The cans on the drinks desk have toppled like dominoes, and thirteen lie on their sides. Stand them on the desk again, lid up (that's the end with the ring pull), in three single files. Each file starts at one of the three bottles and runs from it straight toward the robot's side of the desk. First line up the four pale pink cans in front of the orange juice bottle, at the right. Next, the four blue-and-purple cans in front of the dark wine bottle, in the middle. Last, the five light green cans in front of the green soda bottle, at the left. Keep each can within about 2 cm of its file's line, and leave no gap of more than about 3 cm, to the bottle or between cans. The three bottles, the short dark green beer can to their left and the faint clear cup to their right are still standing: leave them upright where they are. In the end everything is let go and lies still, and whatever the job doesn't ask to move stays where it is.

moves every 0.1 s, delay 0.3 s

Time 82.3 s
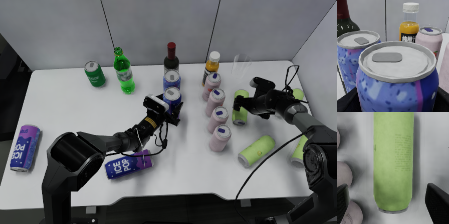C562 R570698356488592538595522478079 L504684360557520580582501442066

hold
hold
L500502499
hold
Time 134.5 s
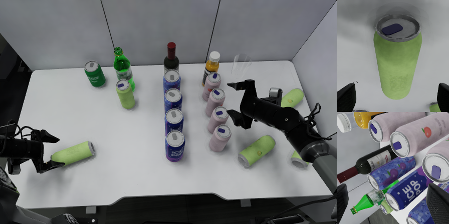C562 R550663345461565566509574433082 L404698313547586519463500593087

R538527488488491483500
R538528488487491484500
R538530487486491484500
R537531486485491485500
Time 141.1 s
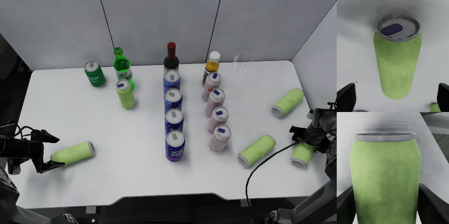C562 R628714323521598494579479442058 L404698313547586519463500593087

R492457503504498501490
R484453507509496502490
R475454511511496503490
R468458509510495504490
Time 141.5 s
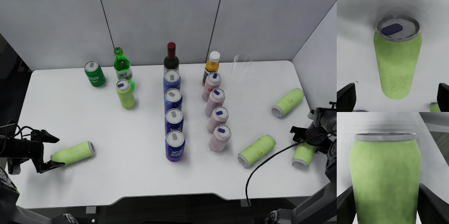C562 R627711322521598493579479443058 L404698313547586519463500593087

R463462508509495506490
R462463508509495506490
R461464509510496507490
R460464510511496507490
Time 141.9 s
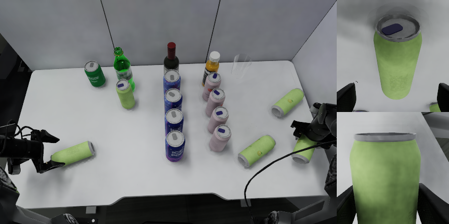C562 R619698324517598504582488445058 L404698313547586519463500593087

R460464510512496508490
R460464510512495508490
R459464511513495509490
R458465511513495509490
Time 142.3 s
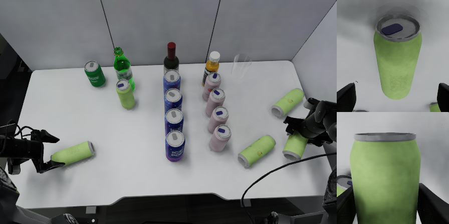C562 R607690325510599513585498447058 L404698313547586519463500593087

R457465511513495510490
R457465511514494510490
R456465512514494511490
R456465512515494511490
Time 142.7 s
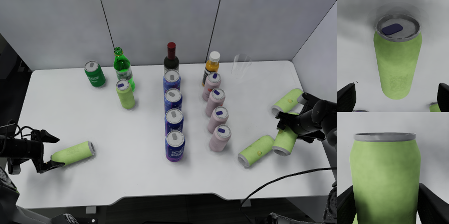C562 R597683327501597522586510450058 L404698313547586519463500593087

R455465513515494512490
R455465513516494512490
R455465514517494513490
R455464515518495513490
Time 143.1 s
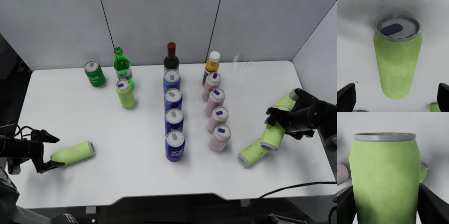C562 R582676329488594533586527457058 L404698313547586519463500593087

R455464515518495513490
R454464515518495513490
R454463514518494513490
R454463514518494513490
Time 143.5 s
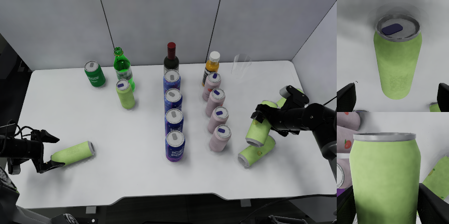C562 R569670332474586543584542465058 L404698313547586519463500593087

R454463513518495512490
R454463513518495512490
R454463512518496512490
R454463511518496511490
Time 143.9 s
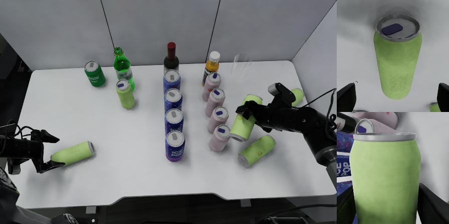C562 R557666334463578551580555475058 L404698313547586519463500593087

R454464511518496510490
R454464510518496510490
R455465510517497509490
R455467510516497508490
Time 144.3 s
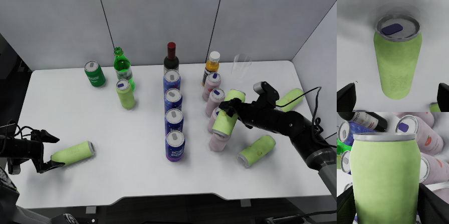C562 R543661337453567558575565486058 L404698313547586519463500593087

R455469510515498507490
R455470510515498506490
R455470510515499505490
R455468510516499504490
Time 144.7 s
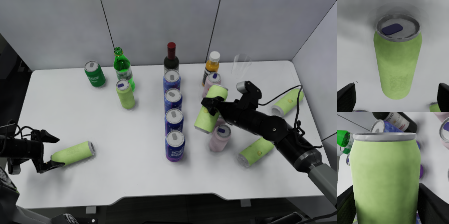C562 R526657338445555564571571500058 L404698313547586519463500593087

R454466511516500503490
R454466510516501502490
R454468510516501501490
R455470510517502500490
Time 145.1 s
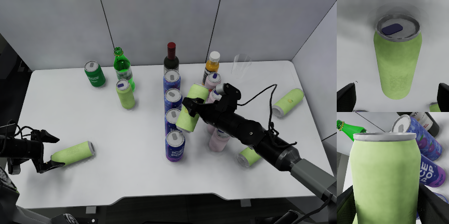C562 R512656339444548567571570509058 L404698313547586519463500593087

R456472510517503498490
R455473509517503498490
R455475509518504496490
R456477509518504496490
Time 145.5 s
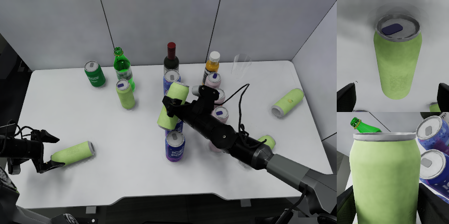C562 R498656341446541573574565518058 L404698313547586519463500593087

R457480509518505495490
R458482509518505494490
R460485510519505493490
R462487510519506493490
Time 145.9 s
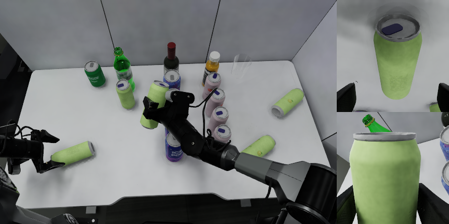C562 R484658343452535580581554525058 L404698313547586519463500593087

R464491511520506493490
R465492511521505492490
R468495511521504492490
R470496511521503492490
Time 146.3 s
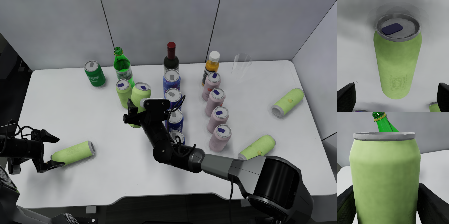C562 R473664345459529586587540528058 L404698313547586519463500593087

R473498512522502493490
R476499513522501494490
R479500513522499495490
R483497512521498497490
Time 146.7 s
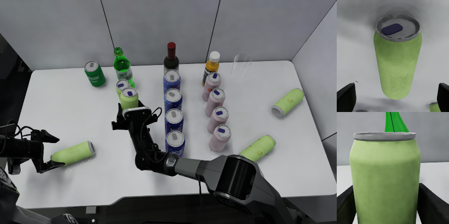C562 R463675349465518592593520531058 L404698313547586519463500593087

R487488511518498500490
R491482512516498504490
R494477513515497506490
R495475513515497507490
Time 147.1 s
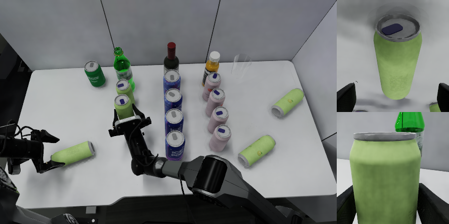C562 R457688350462508592593502538058 L404698313547586519463500593087

R495474512514497507490
R495470509511499507490
R495468507509500507490
R496468506508501507490
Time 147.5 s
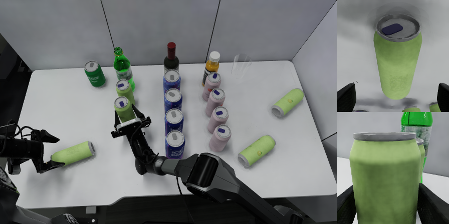C562 R457693354458500591591498542058 L404698313547586519463500593087

R496469507507501508490
R496471507507501508490
R496471507507501507490
R497469507507501507490
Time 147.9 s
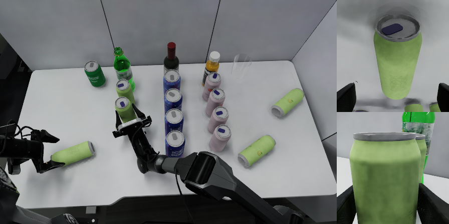C562 R457694355457499590590497543058 L404698313547586519463500593087

R497467506507501507490
R497467505506501507490
R497467504506501507490
R497467504506501506490
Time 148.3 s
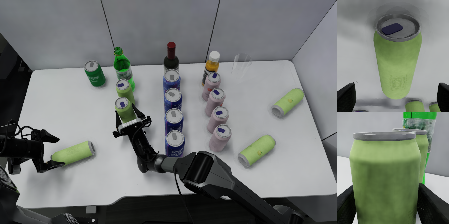C562 R456696355457498590590498543058 L404698313547586519463500593087

R497467504506501506490
R497470503506501506490
R499475502504501505490
R499482501503501503490
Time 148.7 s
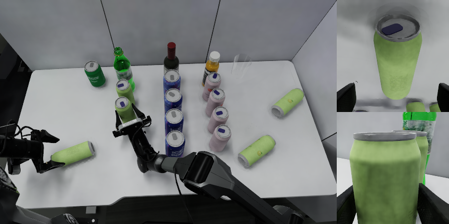C562 R456694356457496590590499543058 L404698313547586519463500593087

R500490500
R500498500
R500502500
R500503500
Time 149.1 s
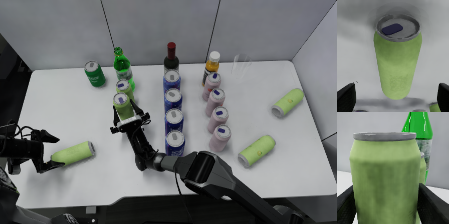C562 R455688357458491590591501542058 L404698313547586519463500593087

R500503500
R500503500
R500503500
R500503500
R500502500
R500502500
R500502500
R500507500
R499512501
R499517501498500500490
R499519501
R500517501
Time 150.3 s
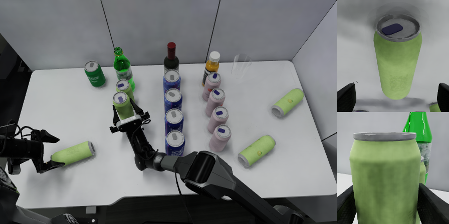C562 R455688357458490590591501542058 L404698313547586519463500593087

R500514501499500500490
R500511501
R500508501
R500506501
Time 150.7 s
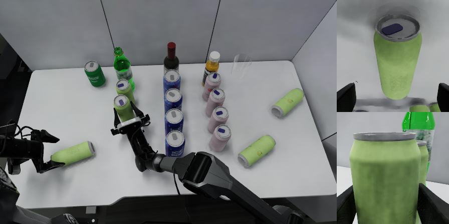C562 R455694357458493590591500542058 L404698313547586519463500593087

R500505501
R500504501499500501490
R501505501
R501505501499500501523
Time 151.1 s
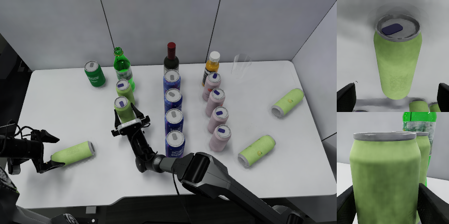C562 R455696357458493590591500542058 L404698313547586519463500593087

R501506501499500500523
R502505497498500500517
R503510493496499498500
R506511486495499497500
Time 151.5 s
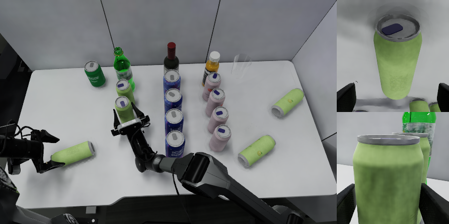C562 R455694357459490591591501542078 L404698313547586519463500593087

R509512482494499496500
R510511476490499495500
R509509473487499495500
R508503476481500496508
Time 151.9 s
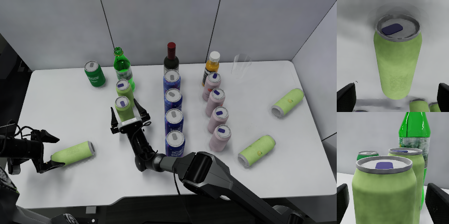C562 R457689356459489591591501541080 L404698313547586519463500593087

R506500478475500496508
R506496480473498497505
R506494479474497498500
R508493479476495499500
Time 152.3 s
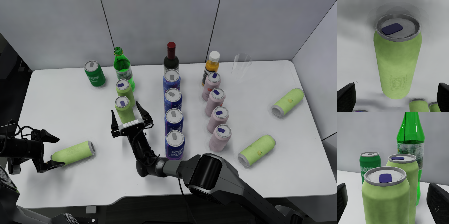C562 R459682349461500592592507539087 L404698313547586519463500593087

R509493479478494500500
R512494479479492501500
R515495480480491503500
R520497481480490504500
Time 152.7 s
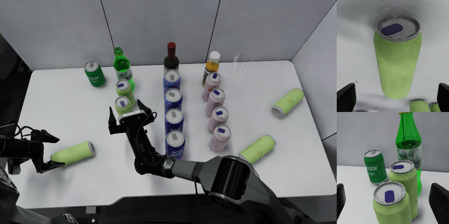C562 R462670345459517589590519538088 L404698313547586519463500593087

R525499484479490505500
R529504486479491506500
R532507486478491507500
R534512487478492507500
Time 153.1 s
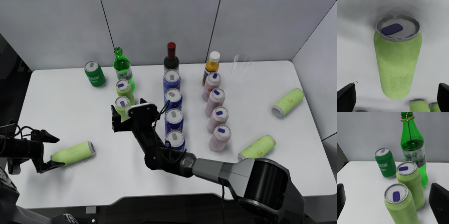C562 R468659340450527582585532542088 L404698313547586519463500593087

R536515488478492506500
R537519488478493505500
R537521488478494504500
R537524488477495503500
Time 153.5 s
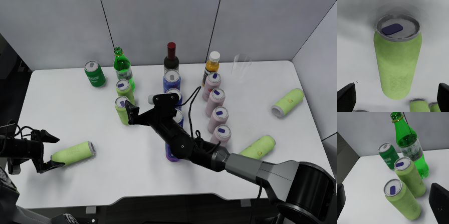C562 R479654339443533575579548539088 L404698313547586519463500593087

R538525488477496502500
R538526487476498501500
R538526486476499500500
R539528486475501499500
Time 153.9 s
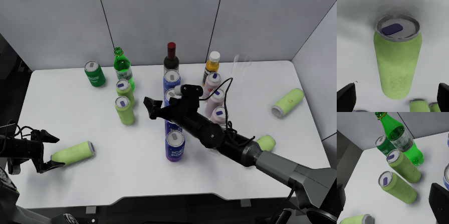C562 R492652339438541567573561531088 L404698313547586519463500593087

R541530486476501498500
R541531485475503497500
R541531485475504497500
R540531484475505496500
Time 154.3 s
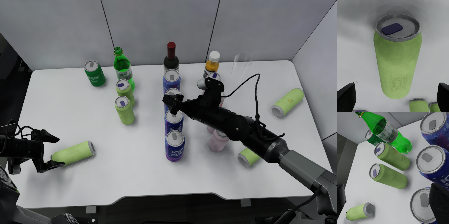C562 R506652339438550560571567518088 L404698313547586519463500593087

R540530484475506495500
R540530483475506494500
R541529483475507494500
R540528483476508494500
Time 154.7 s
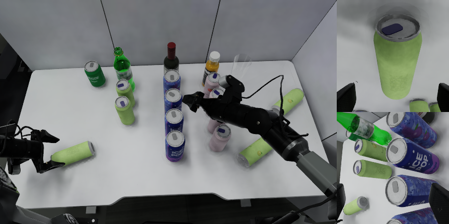C562 R522656337443563553573568497088 L404698313547586519463500593087

R540528483476508494500
R539529483476509494500
R539530483475509495500
R538533482475509495500
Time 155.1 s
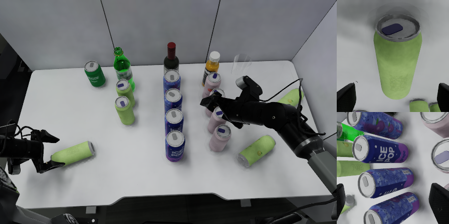C562 R536660335453576545576561478088 L404698313547586519463500593087

R537536482474509495500
R535539481473509496500
R534540481473509496500
R533541481473509497500
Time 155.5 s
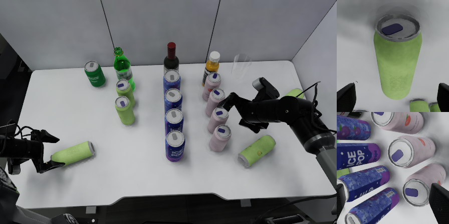C562 R549665333462585536576551459088 L404698313547586519463500593087

R532541481474509498500
R531542480474509499500
R530542480474509500500
R529543479474509501500
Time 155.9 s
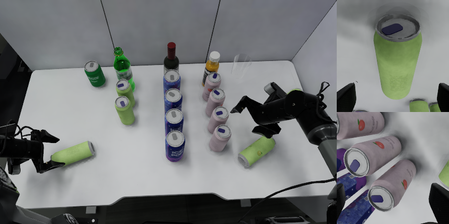C562 R561674331470593523572538442088 L404698313547586519463500593087

R528542479475509502500
R516532481480506502500
R514529481481505502500
R513528481482505502500
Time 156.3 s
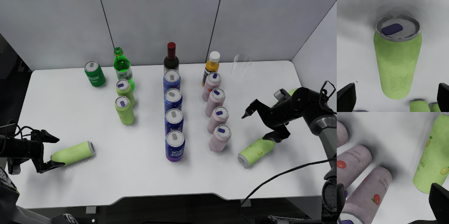C562 R572684329474596509566525429088 L404698313547586519463500593087

R513528481482506503500
R508523482484504503500
R505520482486503503500
R504518482486503503500
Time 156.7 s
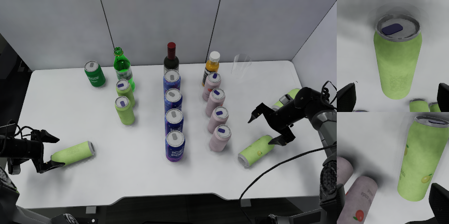C562 R578690328475597501562517423088 L404698313547586519463500593087

R504518482486504503500
R503518482486503503500
R502517482487503503500
R501516482487503503500
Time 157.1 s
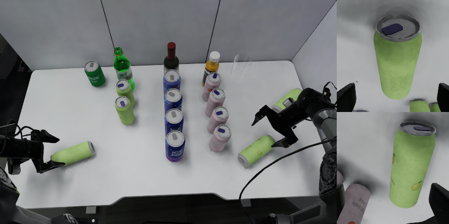C562 R582693327475597497559513421088 L404698313547586519463500593087

R501515482487503503500
R501515482487503503500
R498513483488502504500
R496511484489501504500
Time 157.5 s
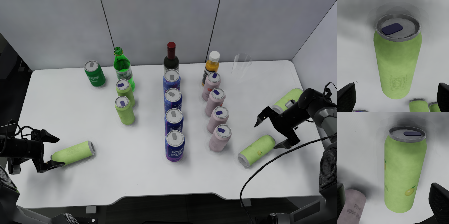C562 R584695326476597494557509419088 L404698313547586519463500593087

R495510484490501504500
R494509484491501504500
R494509484491501504500
R494509484490501504500
